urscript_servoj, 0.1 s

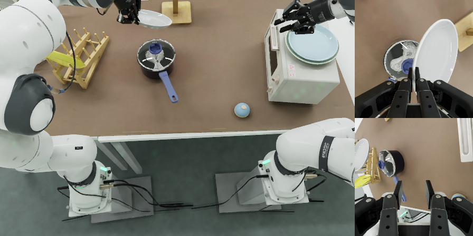R joints 12 -44 -21 -145 29 117 8, 399 -354 321, 28 62 -73, -28 -67 -68, 36. L joints -3 -11 -25 -118 -12 121 -74, 508 163 268, 16 -18 -97, 80 -55 23, 7. Camera -234 23 988, 41 0 -91, -4 -100 -2
servoj([0.2103, -0.7628, -0.3747, -2.5376, 0.5118, 2.0367, 0.1337]) # right
rq_move(149) # right
servoj([-0.0500, -0.2005, -0.4299, -2.0605, -0.2031, 2.1142, -1.2863]) # left
rq_move(235) # left

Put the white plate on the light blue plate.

servoj([0.3753, -0.5885, -0.3206, -2.4090, 0.6488, 2.0886, 0.1323]) # right
rq_move(150) # right
servoj([-0.1867, -0.3012, -0.4244, -2.2236, -0.4606, 2.3904, -0.9691]) # left
rq_move(255) # left
